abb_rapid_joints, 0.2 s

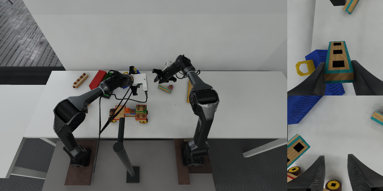R joints 9 113 -92 31 65 0, 415 -132 146, 13 50 -86, -3 -86 -50, 30. L joints -38 102 -83 3 34 46, 387 -7 176, 54 -36 -76, -84 -14 -53, 31. Camera -175 -37 889, 54 0 -84, 0 -100 0
T_ROB_R: MoveAbsJ [8.7,112.7,-92.4,31.5,64.7,0.0], vmax, fine, tool0;
T_ROB_R: g_MoveTo 30.1;
T_ROB_L: MoveAbsJ [-38.4,102.0,-83.0,2.8,34.2,45.6], vmax, fine, tool0;
T_ROB_L: g_MoveTo 30.8;

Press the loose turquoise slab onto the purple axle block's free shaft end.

T_ROB_R: MoveAbsJ [8.2,115.2,-94.8,26.7,67.2,-10.2], vmax, fine, tool0;
T_ROB_R: g_MoveTo 24.3;
T_ROB_L: g_MoveTo 0.0;
